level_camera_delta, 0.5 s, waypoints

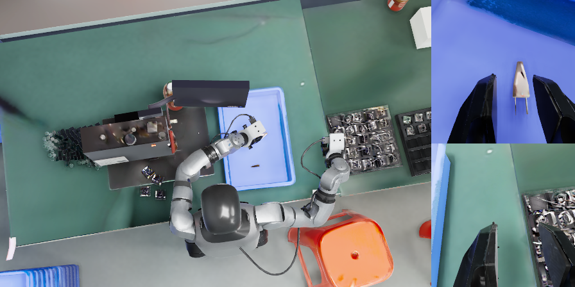R 402 1864 374, -5 65 76, 100 0 6, 35. L 159 1952 416, 61 70 37, 50 3 -86, 31. Camera 2013, 0 98 19, 100 0 0

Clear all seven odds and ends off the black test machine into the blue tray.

R500500500500500500501 L478346481490499522514
